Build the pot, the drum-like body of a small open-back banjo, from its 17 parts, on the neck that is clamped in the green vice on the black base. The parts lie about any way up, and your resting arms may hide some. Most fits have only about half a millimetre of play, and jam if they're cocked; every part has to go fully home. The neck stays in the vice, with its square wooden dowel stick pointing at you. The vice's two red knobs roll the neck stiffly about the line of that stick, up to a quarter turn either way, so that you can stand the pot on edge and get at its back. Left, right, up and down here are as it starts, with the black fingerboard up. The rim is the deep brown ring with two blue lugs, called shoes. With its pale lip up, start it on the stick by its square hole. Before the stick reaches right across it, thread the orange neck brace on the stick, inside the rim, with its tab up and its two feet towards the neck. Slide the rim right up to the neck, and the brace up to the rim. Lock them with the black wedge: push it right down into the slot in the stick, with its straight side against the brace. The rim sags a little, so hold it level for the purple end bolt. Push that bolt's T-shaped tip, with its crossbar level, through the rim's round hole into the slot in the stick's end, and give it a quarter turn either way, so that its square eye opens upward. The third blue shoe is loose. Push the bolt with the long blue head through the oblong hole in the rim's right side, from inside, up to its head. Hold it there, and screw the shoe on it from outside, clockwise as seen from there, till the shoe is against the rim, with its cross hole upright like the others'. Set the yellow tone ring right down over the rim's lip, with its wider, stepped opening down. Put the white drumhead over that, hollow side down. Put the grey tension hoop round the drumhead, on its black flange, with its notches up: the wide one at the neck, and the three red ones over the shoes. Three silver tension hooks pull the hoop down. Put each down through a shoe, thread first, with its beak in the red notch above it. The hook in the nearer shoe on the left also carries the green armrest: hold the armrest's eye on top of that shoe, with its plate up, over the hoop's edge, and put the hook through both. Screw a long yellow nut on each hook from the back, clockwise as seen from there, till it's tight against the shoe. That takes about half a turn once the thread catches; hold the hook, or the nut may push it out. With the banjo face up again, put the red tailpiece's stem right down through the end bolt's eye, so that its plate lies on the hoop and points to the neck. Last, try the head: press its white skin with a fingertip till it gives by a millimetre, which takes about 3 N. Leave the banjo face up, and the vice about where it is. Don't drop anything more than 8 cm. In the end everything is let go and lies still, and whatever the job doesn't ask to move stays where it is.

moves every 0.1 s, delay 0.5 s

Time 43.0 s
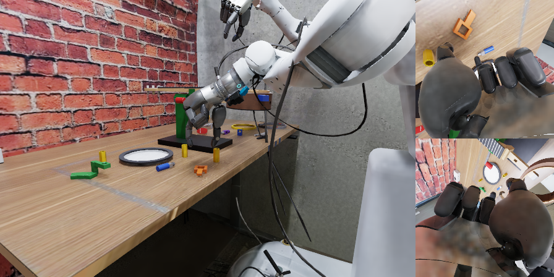C512 R519454479461588525568510573033e612441540 L497540417497597475400499507053e548482330

R495496496506499501500 Le506505501
R496496496505499501500e496483499
R497498498503500501500e500486501
hold
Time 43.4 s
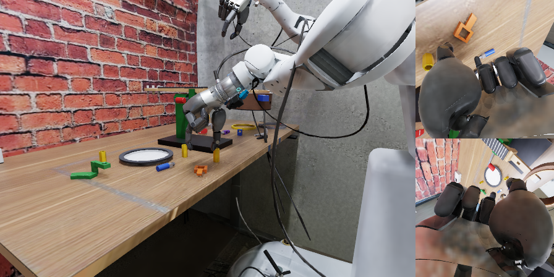C512 R517452477459586531567506574033e610436540 L497542416498597474400500507053e549482330

hold
hold
hold
hold
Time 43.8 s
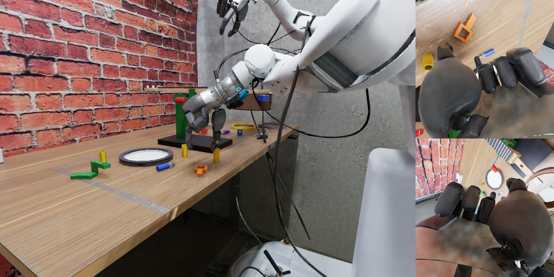C512 R516451476457582536566502575033e607432539 L497541416498597474400500507053e550483330

L500512497
L500521495
L503521493
L503518495
L502515496
L502514496
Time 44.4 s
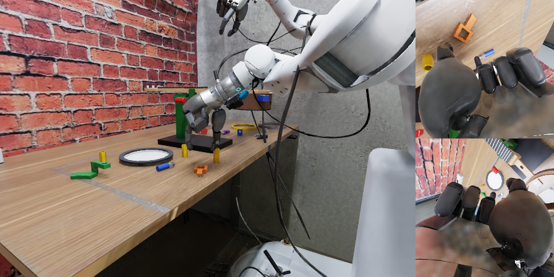C512 R515451476457582537566501575033e608430539 L496542416497597474400499507053e550483330

L502512497
L501510497
L502509497
L501508497
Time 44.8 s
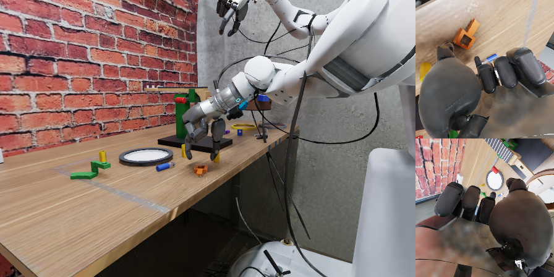C512 R515451476457582537566501575033e608430539 L496549414497597474400499507053e553484329

L501508498
L501507498e508503498
L502504499e507503498
L502503499
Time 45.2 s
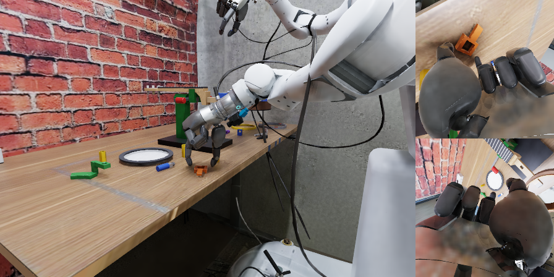C512 R515451476457582537566501575033e608430539 L496553413498597474400499507053e554485329

L502503499
L502503499
L501503499
L501503499
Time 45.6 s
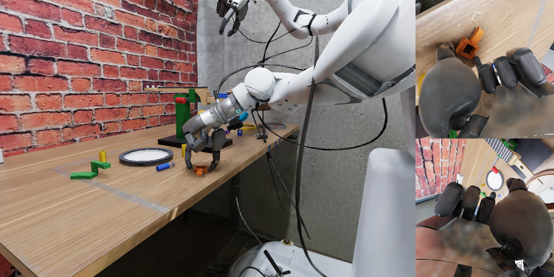C512 R515451476457582537566501575033e608430539 L496555413497597474400499506053e556486328

L502503499
L502503499
L502502499
L502500499
L501500500500501499460
L501501500500501499460
L500500500500500500470
L500500500500500500470
L500500500500500500470
hold
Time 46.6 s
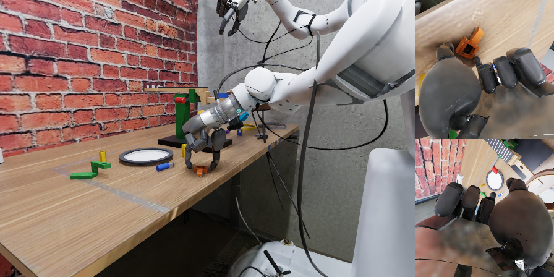C512 R515451476457582537566501575033e608430539 L497555412498597474400500507044e556486328

hold
hold
hold
hold
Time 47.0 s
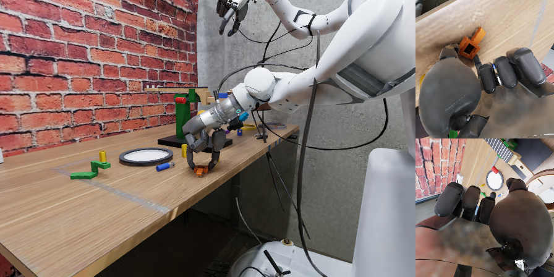C512 R515451476457582537566501575033e608430539 L497555412498597474400500507033e556485328

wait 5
L500484500
L500469500
L498456506500503504490
L497453510500506506490
L501458516500510509490
L501462520499513512490
L504470522498514512490
L505473522497514512490
L505474522497514513490
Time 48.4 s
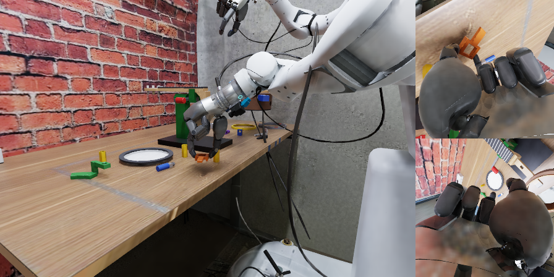C512 R515451476457582537566501575033e608430539 L498544413496596473400498509033e553482327

L504475521498514513490
L505477520498514513490
L505477520497513513490e501499498
L505478521497513513490e501500499
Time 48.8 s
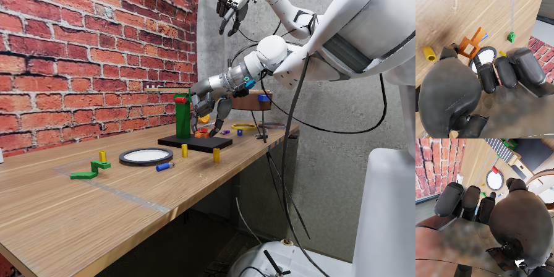C512 R515451476457582537566501575033e608430539 L498530420476593473405483527033e550478325

L505478520497512513490
L504478519496512513490
L504479520496512513490
L503478520496512514490
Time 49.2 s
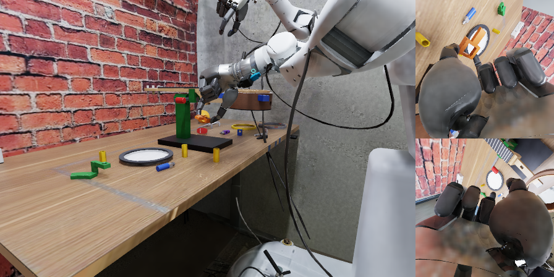C512 R515451476457582537566501575033e608430539 L499520428454586477417467545033e550477324

L504479519496512514490
L503480519495512514490
L502480519495512514490
L502480518495512514490
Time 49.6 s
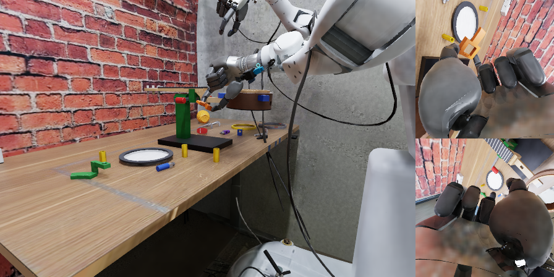C512 R515451476457582537566501575033e608430539 L501512436435574482433456560033e549476324

L502480518495512514490
L502482518495511514490e496494499
L501482518494511514490e497494499
L501483517494511514490
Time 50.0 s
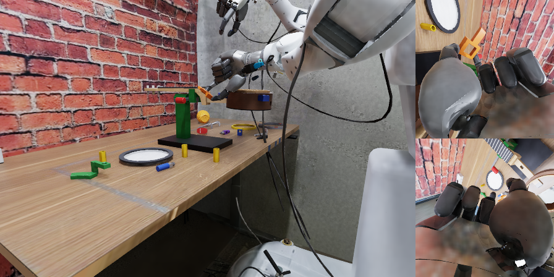C512 R515451476457582537566501575033e608430539 L502504444420559491454449573033e547474324

L501483516494512514490
L501483517494512513490
L501483517494511514490
L501482517494511514490
